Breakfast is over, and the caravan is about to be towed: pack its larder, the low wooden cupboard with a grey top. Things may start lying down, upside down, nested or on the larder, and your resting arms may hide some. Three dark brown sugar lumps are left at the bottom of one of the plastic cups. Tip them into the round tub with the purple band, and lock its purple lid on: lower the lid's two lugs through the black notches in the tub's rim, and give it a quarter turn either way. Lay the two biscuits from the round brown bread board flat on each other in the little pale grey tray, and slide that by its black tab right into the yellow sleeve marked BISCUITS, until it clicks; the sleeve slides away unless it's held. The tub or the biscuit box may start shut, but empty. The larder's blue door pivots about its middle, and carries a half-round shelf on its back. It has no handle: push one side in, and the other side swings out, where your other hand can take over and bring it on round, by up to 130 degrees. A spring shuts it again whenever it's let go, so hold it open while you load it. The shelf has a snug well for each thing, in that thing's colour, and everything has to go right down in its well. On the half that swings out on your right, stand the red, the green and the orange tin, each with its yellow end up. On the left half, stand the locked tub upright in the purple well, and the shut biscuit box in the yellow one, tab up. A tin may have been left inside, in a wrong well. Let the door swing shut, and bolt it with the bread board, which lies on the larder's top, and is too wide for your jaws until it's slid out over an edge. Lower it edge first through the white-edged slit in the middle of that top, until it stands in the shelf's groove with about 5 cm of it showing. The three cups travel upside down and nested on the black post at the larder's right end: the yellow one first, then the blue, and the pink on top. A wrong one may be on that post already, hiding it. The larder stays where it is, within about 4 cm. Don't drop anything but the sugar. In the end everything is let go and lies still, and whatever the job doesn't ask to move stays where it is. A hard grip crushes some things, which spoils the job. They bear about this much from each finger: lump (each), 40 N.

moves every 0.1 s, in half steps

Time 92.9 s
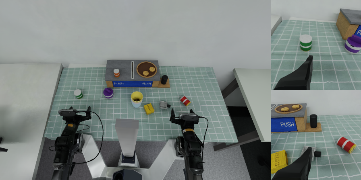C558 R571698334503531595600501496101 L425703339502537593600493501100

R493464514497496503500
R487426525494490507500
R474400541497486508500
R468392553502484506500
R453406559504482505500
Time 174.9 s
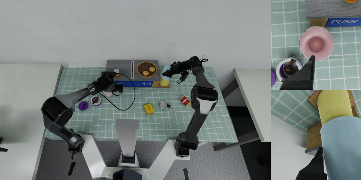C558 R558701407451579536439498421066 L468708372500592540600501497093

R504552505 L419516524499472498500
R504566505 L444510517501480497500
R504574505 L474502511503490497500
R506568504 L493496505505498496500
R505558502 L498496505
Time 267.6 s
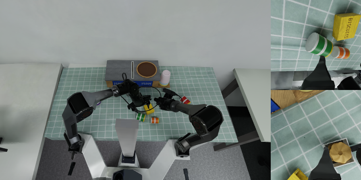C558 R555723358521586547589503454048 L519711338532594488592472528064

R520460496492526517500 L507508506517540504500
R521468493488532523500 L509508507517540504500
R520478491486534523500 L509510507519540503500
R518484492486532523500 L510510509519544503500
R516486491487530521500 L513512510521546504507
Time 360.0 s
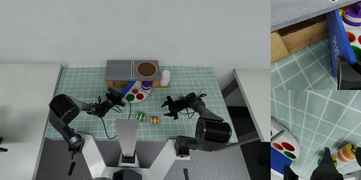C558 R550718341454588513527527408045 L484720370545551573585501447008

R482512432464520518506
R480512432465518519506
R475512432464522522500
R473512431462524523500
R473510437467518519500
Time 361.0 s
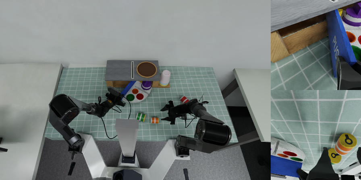C558 R547721334446583511496511401050 L484720370545551573585501447008

R476518454475506513500
R480514454478502509500
R480512454480498509500
R480512454480498509500
R480512454481496510500
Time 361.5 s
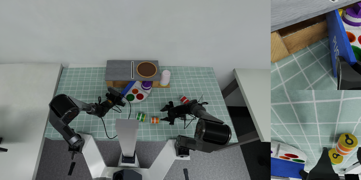C558 R547722333445583511492508401050 L484720370546551573585501447008

R481510456481496510500
R484506463484496509500
R487502475490496507500
R493500483493498505500
R496500491
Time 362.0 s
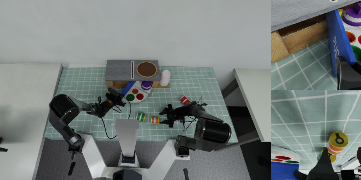C558 R545723329442581505493501400050 L484720370546551573585501447008

R498500496
hold
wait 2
R488520503
R476538504502498499500
R470548506
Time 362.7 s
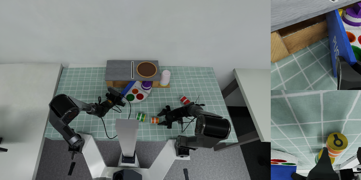C558 R541726327440580502494498400050 L484720370546551573585501447008

R473550509
R483538512506500498500
R489528511
R497514508
R501508506
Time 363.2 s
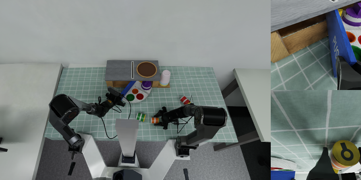C558 R538732328440580503494499400050 L484720370546551573584501447008

R503506503
R503506503
R503504503502500495460
R503504503502500495460
R503504503501502497464
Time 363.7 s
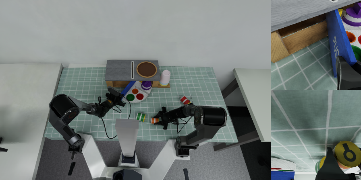C558 R537732328440580503495500400038 L484720370546551573584501447008

R506502504501502497464
R506502504501500497464
R504482505505500496490
R503462507507496495490
R501458513512492493490
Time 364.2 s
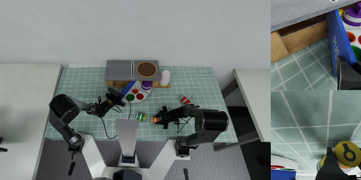C558 R539730329444582506494503400038 L484720370546551573584501447008

R497462514517486493490
R494472516522480491490
R493480520528476488490
R495486528535474485490
R497488534539474483490
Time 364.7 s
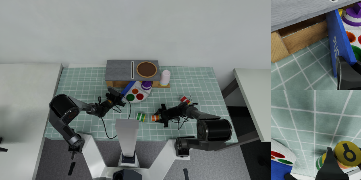C558 R538727332450586512508518402038 L484720370546551573584501447008

R494484537541472485490
R492482538541472485490
R491478539541472485490
R489476540541472485490
R485470541542474486490
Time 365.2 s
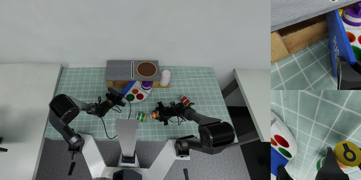C558 R537725338457587525529540413038 L484720370546551573584501447008

R483468542544474486490
R482464545544474486490
R480462545544474486490
R479460548544474486490
R478460551543476484490
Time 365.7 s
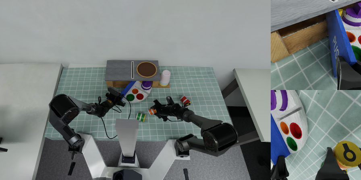C558 R534721344461583541549556433038 L484720370546551573584501447008

R478460555541478485490
R476462556540478483490
R475466559541476478490
R472468557538478477490
R474470561538480477490
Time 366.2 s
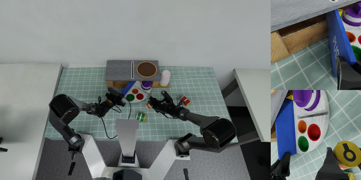C558 R530716353465576554564562454038 L484720370546551573584501447008

R473472564540480476490
R472474566540480472490
R468476568540480472490
R466478567539480470490
R466480567538482471490
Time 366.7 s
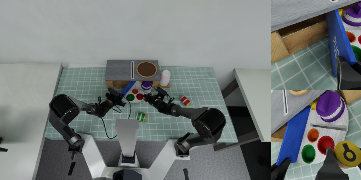C558 R524714365472567568581555479038 L484720370546551573584501447008

R462480564539482468490
R461480560538482466490
R458480555538482466490
R457480553537484469490
R455480547537486469490
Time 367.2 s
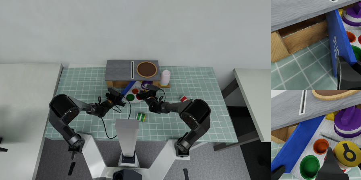C558 R517714375477557579593536501038 L484720370546551573584501446008

R454478546537486469490
R452478540539486468490
R454478535538488471490
R465478526526492480490
R468480522523494483490
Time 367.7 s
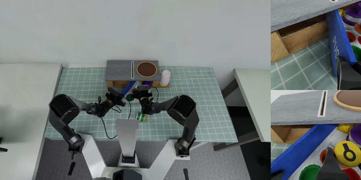C558 R509714380480544587598515515038 L484720370546551573584501446008

R469484520522494484490
R471486519522494486490
R478490514518496490490
R483494512513496494490
R482496510511496495490
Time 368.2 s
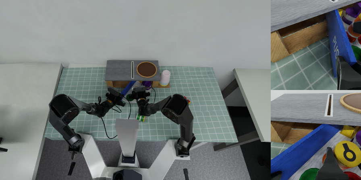C558 R506715381482538590598505518038 L484720370546551573584501446008

R482498510510496498490
R481498510510496498490
R482492510509496501490
R484486509508496503490
R486482508508498503490
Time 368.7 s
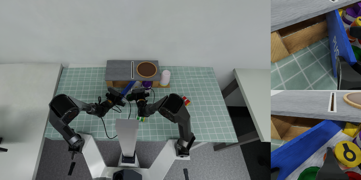C558 R505718382481537591598501519038 L484720370546551573584501446008

R486482508506498504490
R488484507505498502490
R489484509505498502490
R490486507
R493490505
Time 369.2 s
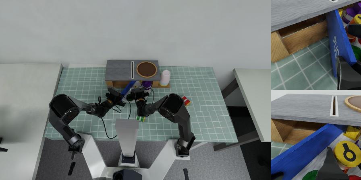C558 R504716382480535592598502520038 L484720370546551573584501446008

R497494503
R500498500
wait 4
R502506499
R502512499
R502516499
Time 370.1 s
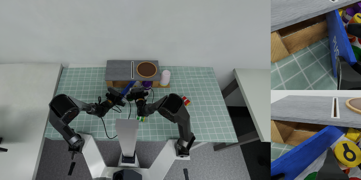C558 R503716383480534592598502521038 L484720370546551573584501446008

R502520499
R504522498497500499490
R504520498
R504516498
R504512498
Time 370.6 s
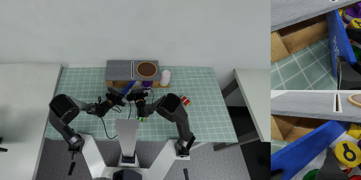C558 R503719383479534592598501521038 L484720370546551573584501446008

R506508498
R506506498
R506506498
R506506498
R504506498
R504506498
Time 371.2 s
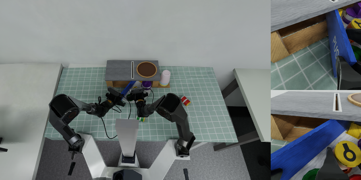C558 R503719382479534592598502521038 L484720370546551573584501446008

R504504498
hold
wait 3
R500502496
R502502490
R504502489
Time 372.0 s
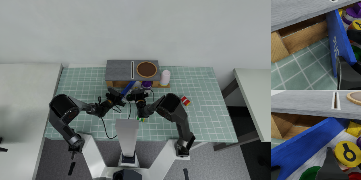C558 R504719382480534592598502521038 L484720370546551573584501446008

R503502488
R503504492492500497490
R503508497485500496490
R502512499480500493490
R500514500476500495490
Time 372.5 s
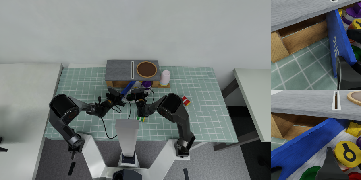C558 R504719382480538590598501521038 L484720370546551573584501446008

R500516500474500496490
R498518501474500496490
R498518501474500496490
R499516503474500496490
R497514503474500496490
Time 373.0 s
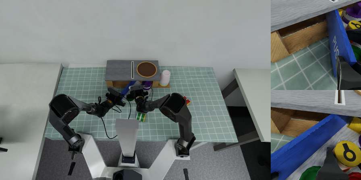C558 R503721383482550584598500521038 L484720370546551573584501446008

R497514503474500496490
R498508501482500499490
R497504499489500500490
R499500498494500502490
hold
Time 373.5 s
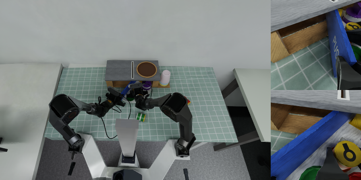C558 R503723384483557581598500520038 L484720370546551573584501446008

hold
R498506501
R497512503
R497510503
R497508503
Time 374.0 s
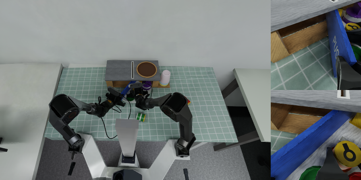C558 R503723384483558580598501520038 L484720370546551573584501446008

R497506503
R496506502
R496504502499498498514
R497504503500498500510
R497504503500498500508
R496502500
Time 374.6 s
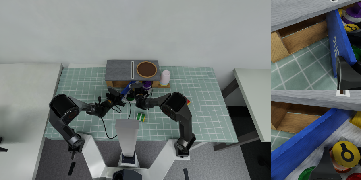C558 R504724384483558580598501520048 L484720370546551573584501446008

R495500498
R495500498
R498486481
R503474466499500503500
R506468458496502506500
R509468455494504511500
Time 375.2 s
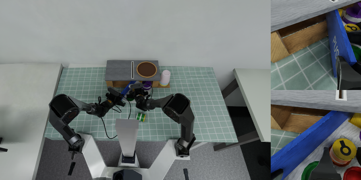C558 R503721381482558579598503520048 L484720370546551573584501446008

R512476462490506517500
R513482468487508521500
R511486474486512528500
R510488478483514531500
R511488480480516535500
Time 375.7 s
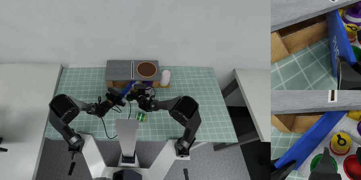C558 R504716376476561575597522513048 L484720370546551573584501446008

R512488482480514535500
R511490480480514535500
R510490478480514535500
R511490476477514534500
R511490476477516534500
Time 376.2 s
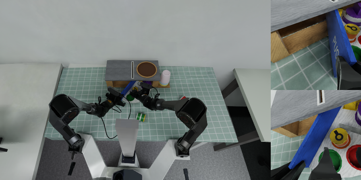C558 R505714373468564569588547497048 L484720370546551573584501446008

R513492475477516532500
R514492472476516530500
R514492472474516531500
R515492470473516529500
R516494467473518529500
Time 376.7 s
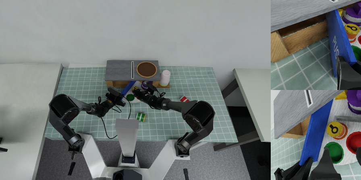C558 R507712369462568563576562479048 L484720370546551573584501446008

R518494466472518527500
R520496465471520528500
R520496465471520528500
R519498464470520526500
R520498461469522524500
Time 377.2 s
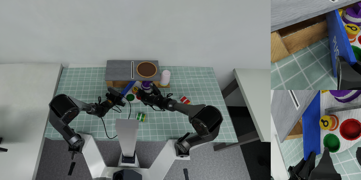C558 R511710363456571555557569456048 L484720370546551573584501446008

R521498458466522523500
R521498458466524521500
R522500456465522519500
R526502454467522519500
R526504454468522516500
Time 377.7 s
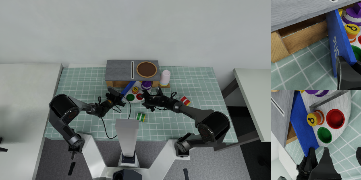C558 R515709356453575546538564433048 L484720370546551573584501446008

R526504454468524516500
R528504453466526517500
R528506453465524515500
R527508451466524512500
R525508452467524510500
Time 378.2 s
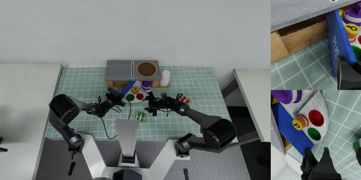C558 R520709348452580537518550415048 L484720370546551573584501446008

R524510455467526510500
R522512456467526510500
R519516457468524507500
R517516458470524506500
R514520457468526507500
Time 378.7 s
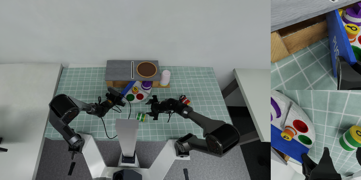C558 R523711341453584528499532405048 L484720370546551573584501446008

R512522456466530506500
R503526457464530507510
R499526461467528505510
R496526465472522505506
R497522473479512502500
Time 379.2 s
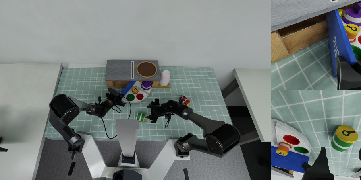C558 R524715336455586522480514403057 L484720370546551573584501446008

R497522477483510501507
R493520479483510501506
R491522478482512503500
R491522480482514503500
R491522480483514501500
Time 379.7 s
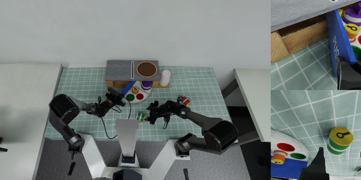C558 R523718333455588516474505404063 L484720370546551573584501446008

R495518483487510501500
R500514489492508501500
R501510493
R501510493
R501508493
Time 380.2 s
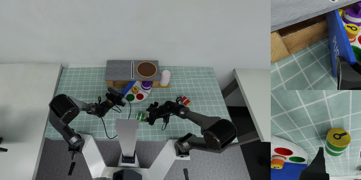C558 R522719332455588515470501404063 L484720370546551573584501446008

R502508495
R500506496
R501504497
hold
hold
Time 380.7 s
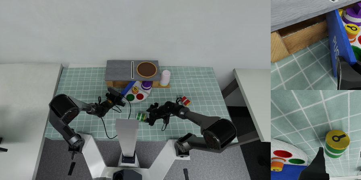C558 R523720332455588514470500405063 L484720370546551573584501446008

hold
hold
R488522503
R476542506502502499500
R471554508
R470552511
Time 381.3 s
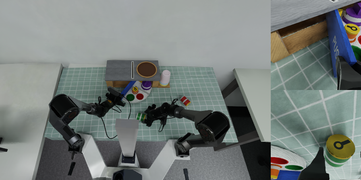C558 R519727332456588514469500405063 L484720370546551573584501446008

R478538509
R485524506
R493512503
R496504502
hold
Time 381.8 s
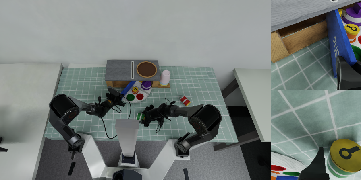C558 R517731333456588515468501405063 L484720370546551573584501446008

hold
R499500498500500500460
R499500498500500500460
R499500498500500500460
R499500498500500500460
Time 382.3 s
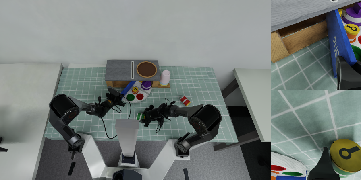C558 R517731333456588516469501405050 L484720370546551573584501446008

R499500498500500500460
R497478499500498500490
R496458500503494501490
R499452507510490498490
R497452512518484497490
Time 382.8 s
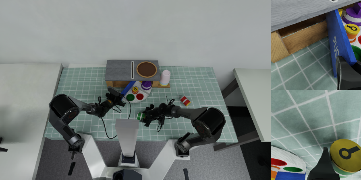C558 R517727333457589516471504404050 L484720370546551573584501446008

R496462517525478493490
R496470521529474492490
R493474525534470492490
R493476529536470493490
R490472533541468493490
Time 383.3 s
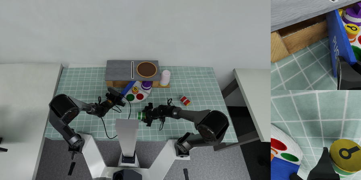C558 R518725335460589523490521403050 L484720370546551573584501446008

R490472533543466493490
R489472531542466491490
R488472529542466491490
R488472527540466492490
R485470526541466493490
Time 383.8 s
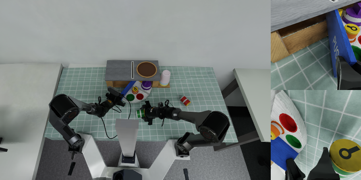C558 R516722339459585534515543411050 L484720370546551573584501446008

R485468526541466493490
R483466527541466495490
R482468529541468493490
R482468529541468493490
R481468532542468491490
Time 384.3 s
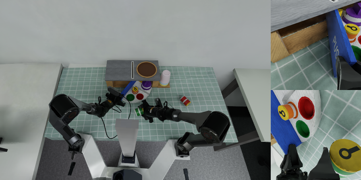C558 R513718343456578543536560429050 L484720370546551573584501446008

R482468534544466490490
R480470535545466487490
R478472535544468486490
R479474537544468486490
R480472539544470486490
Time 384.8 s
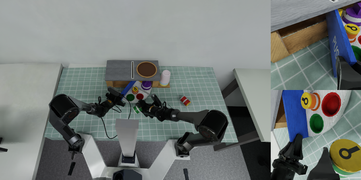C558 R510716347452571552557570456050 L484720370546551573584501446008

R477472543543472488490
R478470544545470487490
R474468546545470487490
R472466547546468487490
R473466549546470487490
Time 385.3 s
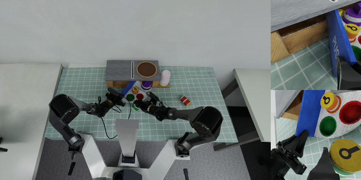C558 R507715352449564557571569486050 L484720370546551573584501446008

R473464549547470488490
R472464547547470488490
R471464545545470489490
R471464545545470489490
R473464544545470489490
